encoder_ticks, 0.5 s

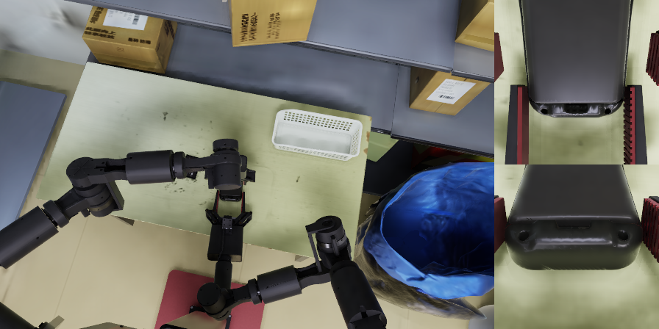R joints -41 97 2 -90 -22 104 106, 417 -30 17, 91 14 -39, 15 -99 -1, 72. L joints 5 103 -32 -43 -64 92 -83, 453 -24 48, 5 1 -100, 15 -99 -1, 78. Camera 149 -137 1238, 29 6 -95, 21 -98 0
1585,3149,2071,1019,1794,3228,3252,72,2101,3218,1685,1557,1324,3098,1103,78

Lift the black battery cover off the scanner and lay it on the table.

1585,3149,2071,1019,1794,3228,3252,61,2104,3196,1732,1530,1286,3073,1087,80
